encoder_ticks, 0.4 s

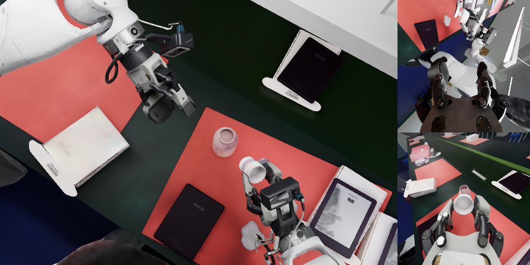R joints -91 -64 73 -112 -59 -31 25, 387 -31 182, 52 82 -23, 83 -55 -11, 46. L joints 22 -35 -30 -86 -47 27 -84, 379 153 313, -27 -81 -52, 24 -58 78, 64. Camera 208 -2 1017, 22 14 -97, 53 -85 0
1016,1320,2874,768,1381,1700,2327,46,2301,1652,1711,1073,1517,2358,1097,64

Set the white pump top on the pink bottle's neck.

964,1276,2877,756,1336,1673,2189,0,2278,1630,1780,1104,1444,2358,1099,63
